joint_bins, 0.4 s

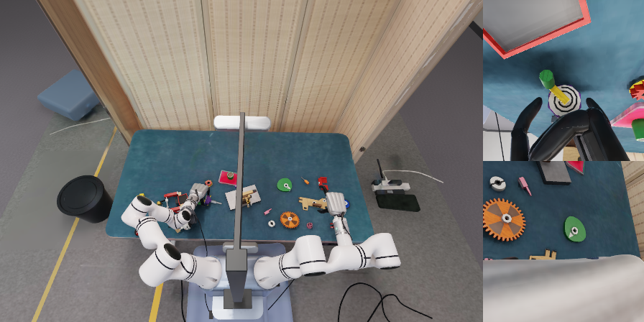R joints 4 -67 4 -93 -86 85 -6, 337 -402 194, 48 58 -66, 84 -8 53, 105, tips -33 65 144, -39 158 146, -35 73 84, -48 74 69, -61 80 56. L joints -54 -87 -8 -92 23 52 48, 413 175 32, -15 -55 -82, 98 -17 -7, 62, tips 33 81 126, 52 136 140, 44 73 82, 57 75 69, 70 80 55. Camera -156 -2 1303, 54 -1 -84, -1 -100 1

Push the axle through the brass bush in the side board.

128 128 128 128 128 128 128 255 128 128 128 128 128 128 128 128 128 128 128 128 128 128 128 129 125 128 128 128 133 128 115 126 131 125 128 123 128 128 128 128 128 128 128 128 128 128
